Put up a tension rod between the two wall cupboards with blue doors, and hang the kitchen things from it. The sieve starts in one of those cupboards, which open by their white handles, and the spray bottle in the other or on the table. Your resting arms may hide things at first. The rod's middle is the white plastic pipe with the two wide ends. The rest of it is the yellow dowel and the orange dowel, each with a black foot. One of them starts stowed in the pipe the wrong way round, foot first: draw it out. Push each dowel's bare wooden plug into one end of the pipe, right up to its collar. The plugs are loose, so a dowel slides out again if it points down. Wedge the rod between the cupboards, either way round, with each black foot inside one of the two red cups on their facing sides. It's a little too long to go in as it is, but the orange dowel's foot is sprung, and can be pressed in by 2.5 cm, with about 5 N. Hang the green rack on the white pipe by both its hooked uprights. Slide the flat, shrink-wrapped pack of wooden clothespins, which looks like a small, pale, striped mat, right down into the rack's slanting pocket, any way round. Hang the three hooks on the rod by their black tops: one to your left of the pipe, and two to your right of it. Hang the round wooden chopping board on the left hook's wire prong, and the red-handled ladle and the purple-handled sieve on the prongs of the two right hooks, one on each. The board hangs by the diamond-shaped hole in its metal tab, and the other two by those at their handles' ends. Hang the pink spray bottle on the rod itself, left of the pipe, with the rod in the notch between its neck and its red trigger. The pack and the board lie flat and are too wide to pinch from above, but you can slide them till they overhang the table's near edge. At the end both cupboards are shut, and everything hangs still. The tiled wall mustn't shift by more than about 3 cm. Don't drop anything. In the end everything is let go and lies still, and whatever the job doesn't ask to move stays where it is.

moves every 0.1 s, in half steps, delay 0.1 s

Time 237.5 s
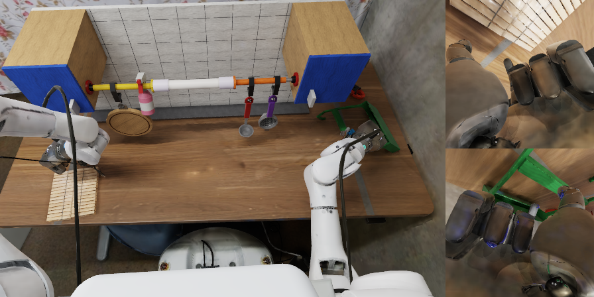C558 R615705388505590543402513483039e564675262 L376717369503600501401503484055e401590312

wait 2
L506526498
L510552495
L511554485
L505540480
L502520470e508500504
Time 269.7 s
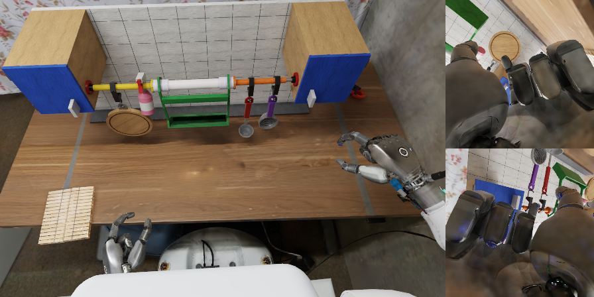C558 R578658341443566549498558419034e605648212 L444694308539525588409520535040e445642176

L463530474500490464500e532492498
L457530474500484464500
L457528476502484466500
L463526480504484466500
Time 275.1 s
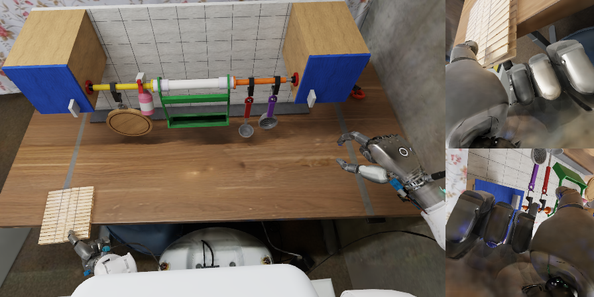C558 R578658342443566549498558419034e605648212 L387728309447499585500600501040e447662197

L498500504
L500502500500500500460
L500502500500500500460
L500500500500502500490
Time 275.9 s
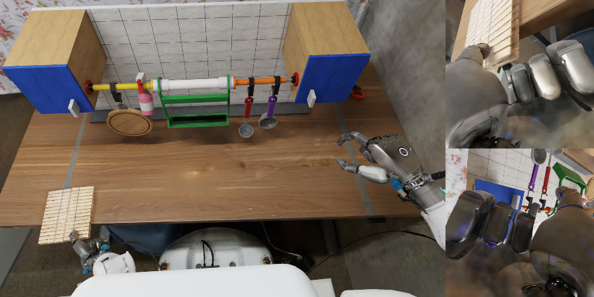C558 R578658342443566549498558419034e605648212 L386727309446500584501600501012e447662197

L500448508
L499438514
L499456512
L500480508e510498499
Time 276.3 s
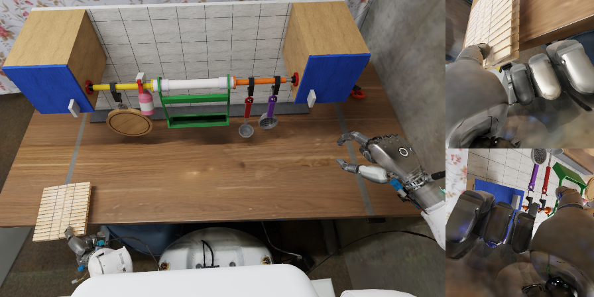C558 R578658342443566549498558419034e605648212 L386718311446499584501600502012e446662196

Le510498499
hold
L498494500
L498494502
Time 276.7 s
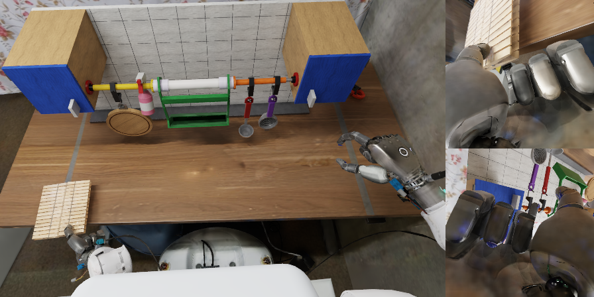C558 R578658342443566549498558419034e605648212 L386718311447500585501600501012e447662196

L498496502
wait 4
L503486510499510514490
L505474520499520526490
L511480521498524530490
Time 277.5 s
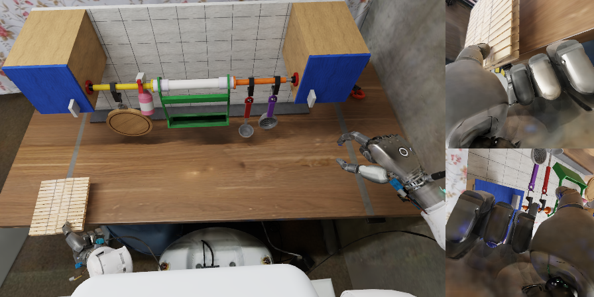C558 R578658342443566549498558419034e605648212 L386714314453493588491600502012e446661195

L511482519496524530490e505490486
L511482517496524530490e511490489
L507482516496524530490
L503480516496522530490
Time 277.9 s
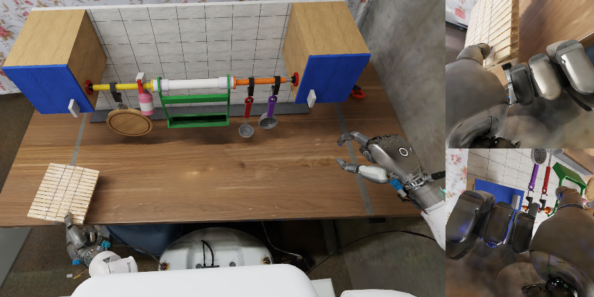C558 R578658342443566549498558419034e605648212 L388708319472485595468595505012e444660193

L505478518496522530490
L505478518496524530490e480494493
L503478518498524532490e478494493
L501480516498522532490
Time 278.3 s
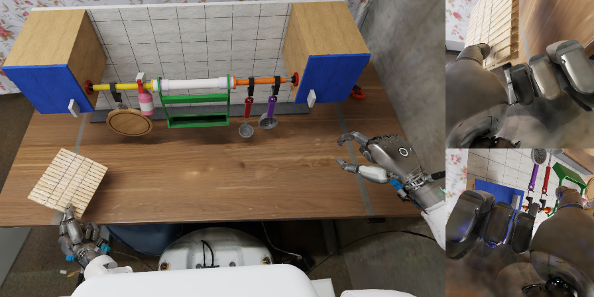C558 R578658342443566549498558419034e605648212 L390701324493482598449585512012e438659192

L501478518496522532490
L503476518496522530490
L503476516498522530490
L505476514498522532490
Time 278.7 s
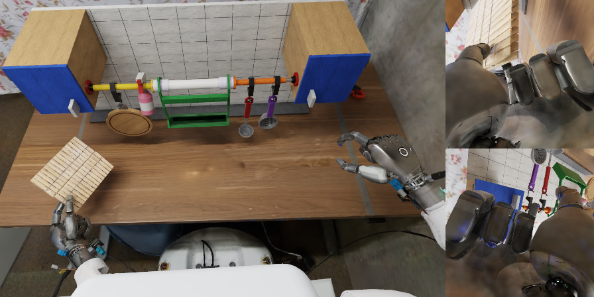C558 R578658342443566549498558419034e605648212 L391696328511483598435574520012e432658191

L505476514498522532490
L507476512498522532490
L509474512500522532490
L511474511500522532490
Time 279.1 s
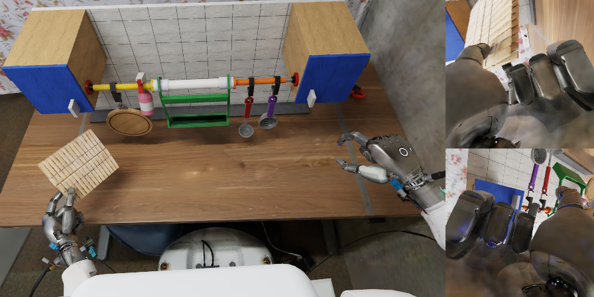C558 R578658342443566549498558419034e605648212 L394690331532489594424557532012e423656191

L512474509500520532490
L514474505500520532490
L516474505500520532490
L518472501500520532490
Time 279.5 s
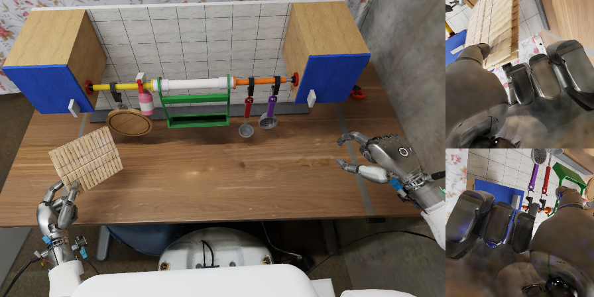C558 R578658342443566549498558419034e605648212 L399683334550499587419535547012e414652192

L520472501500520530490
L524470497502522532490
L528466497504522532490
L530470494504520532490
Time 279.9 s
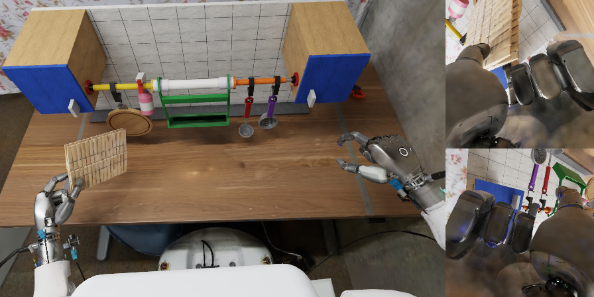C558 R578658342443566549498558419034e605648212 L404678334561510578422518559012e408649192

L533472490504520532490
L539466488504520530490
L543464486504520530490
L549464483506520532490
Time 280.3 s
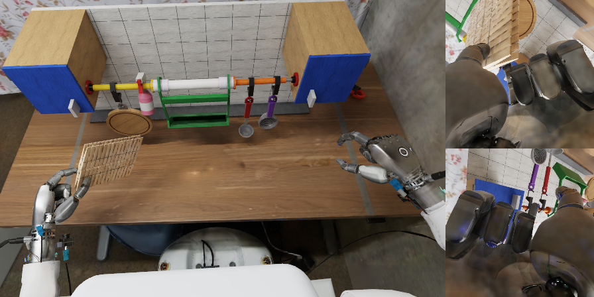C558 R578658342443566549498558419034e605648212 L414671332570525567431497573012e402643192

L551464481506520532490
L553464483508520530490
L557464485508520530490
L559464489508518532490
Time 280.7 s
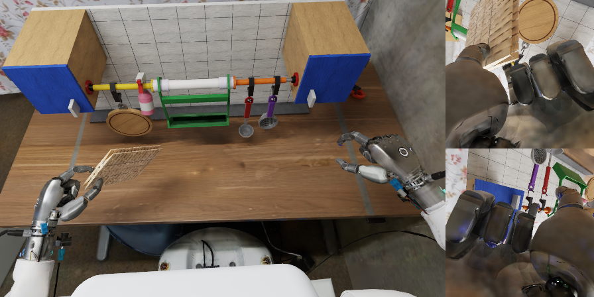C558 R578658342443566549498558419034e605648212 L427665328572539558447478582012e398638190

L560464493508516532490
L536474498507510518490
L538476504507508518490
L552478507509510526490
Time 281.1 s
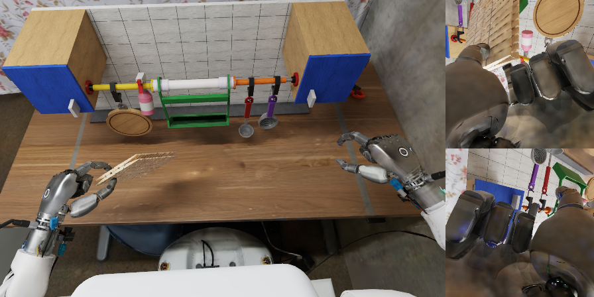C558 R578658342443566549498558419034e605648212 L436661327569549553459466585012e396635190

L544472506507508518490
L541476514509506516490
L553480523511506525490
L553474519511506519490
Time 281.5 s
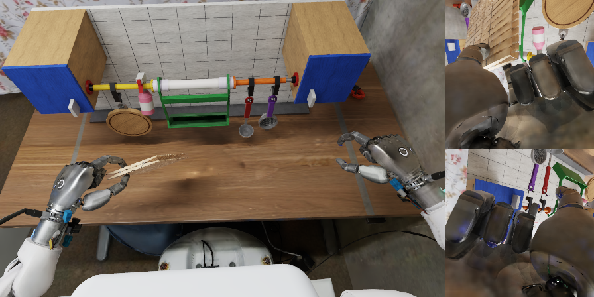C558 R578658342443566549498558419034e605648212 L447658330561560552472454585012e395636192

L551474527511504517490
L554484537513502519490
L562478541515502519490
L562482543513500517490
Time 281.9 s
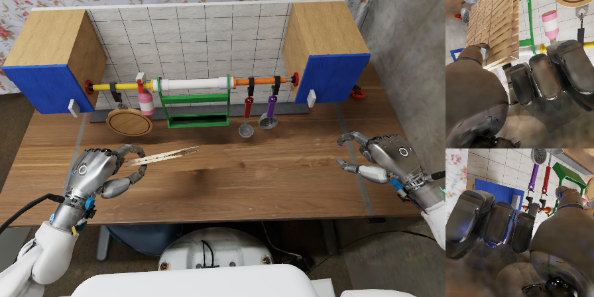C558 R578658342443566549498558419034e605648212 L456656335554563555481445581012e394640198

L560482547513498517490
L558484545513498515490
L542484530510500509490e512538539
L535488526508500506490e512534533
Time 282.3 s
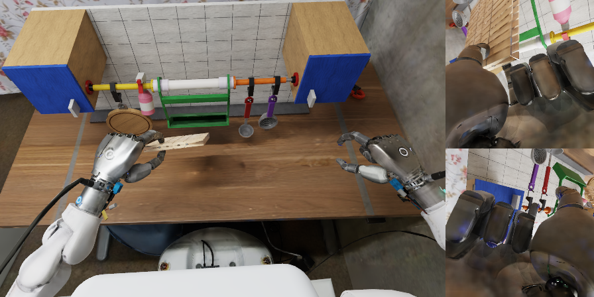C558 R578658342443566549498558419034e605648212 L467653345544565562488436576012e394649208

L531490528510500507490
L531490524508500504490
L523496519506500504490
L517498517504498504490
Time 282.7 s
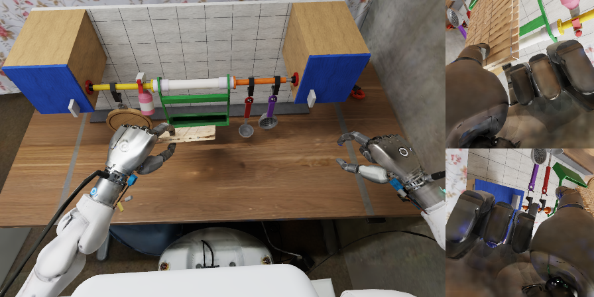C558 R578658342443566549498558419034e605648212 L473652349540564565492431572012e396654214

L513498515
L513496511502500502490
L511494511504500502490
L511494513504500502490
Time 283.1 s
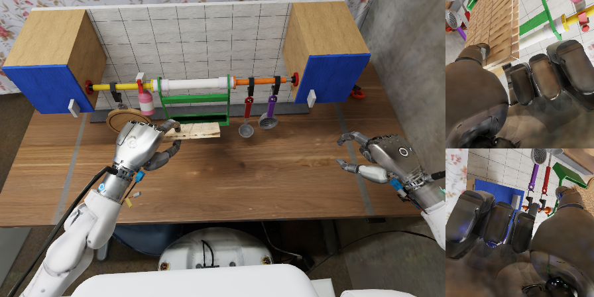C558 R578658342443566549498558419034e605648212 L475652351538564567494430571012e396656217

L511498513504498502490
L506498508
L502500504
hold
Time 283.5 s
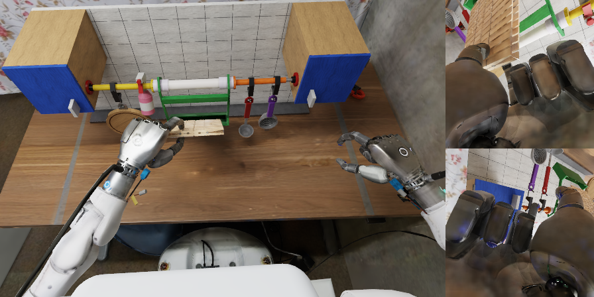C558 R578658342443566549498558419034e605648212 L477652353537564568495429570012e397658219

hold
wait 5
L501508510504504498490
L503518518508506498490
L501530524506504500490
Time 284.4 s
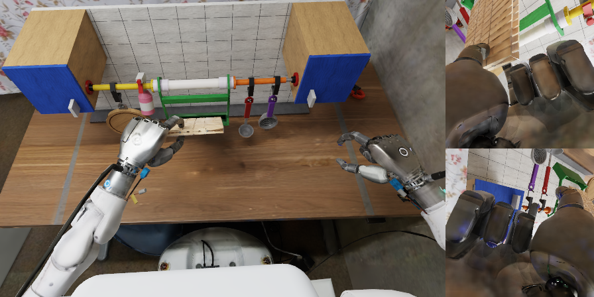C558 R578658342443566549498558419034e605648212 L477652355539561569495426567012e397659221

L501532524
L501530522
L501528520
L501528514
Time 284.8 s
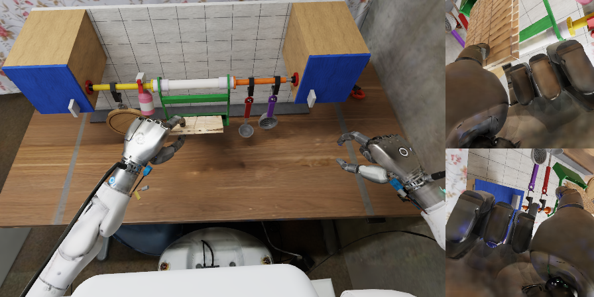C558 R578658342443566549498558419034e605648212 L477658360539560570495426567012e398660225

L501528510
L501526510
L501526512
L501522516
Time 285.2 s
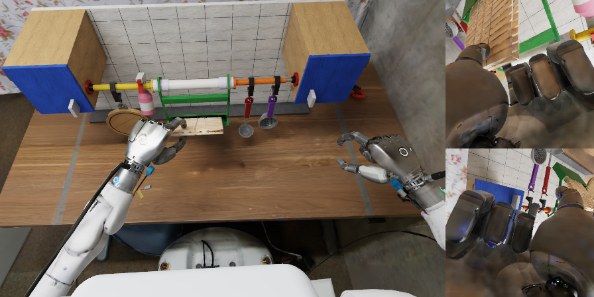C558 R578658342443566549498558419034e605648212 L477663362539560570495426567012e399662227

L501520516
L501516516
L502510508
L502506506
